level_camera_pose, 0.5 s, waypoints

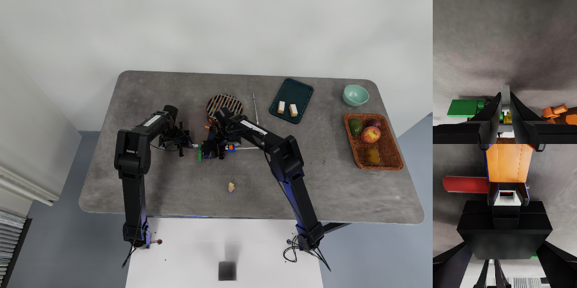R -15 951 511, -51 86 -3, 8 1 -100, 76. L -93 957 528, 51 86 2, -5 1 100, 9. Camera 979, 2 87 49, 100 -2 0
R496738378449586497508501400076 L477739382551586502495501600009

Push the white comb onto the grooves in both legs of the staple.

R496739377450587496510501400035 L479739382551586502495501600000
